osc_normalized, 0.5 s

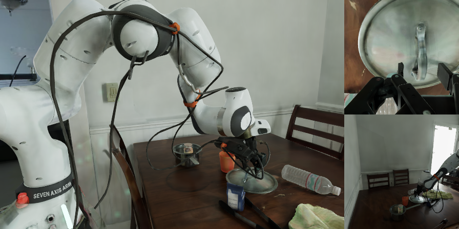R 618 -302 84, 31 -7 -95, 22 98 0, 53. Camera -127 -606 482, 70 68 -21, 69 -72 -4

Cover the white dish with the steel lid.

[0.010, -0.008, 0.537, 0.002, 0.002, 0.003, -1.00]
